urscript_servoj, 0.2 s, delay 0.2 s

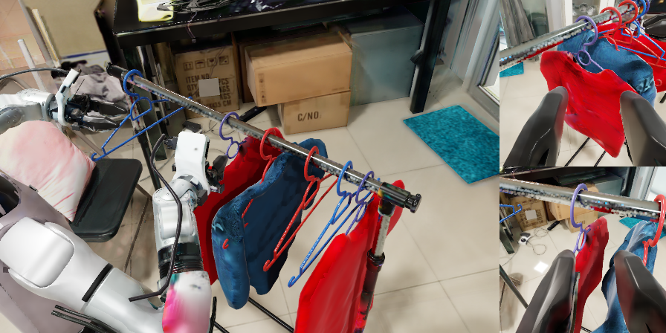R joints -20 -53 16 -38 78 35 -34, 338 -95 204, 90 35 -27, 37 -93 0, 26. L joints -2 75 10 -18 -66 26 -40, 299 153 226, 60 -77 -22, -79 -61 1, 41. Camera -54 -559 735, 53 51 -68, 64 -77 -7
servoj([-0.3555, -0.9174, 0.2866, -0.6678, 1.3586, 0.6165, -0.5919]) # right
rq_move(168) # right
servoj([-0.0393, 1.3104, 0.1787, -0.3068, -1.1562, 0.4483, -0.6991]) # left
rq_move(115) # left

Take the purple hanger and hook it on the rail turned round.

halt
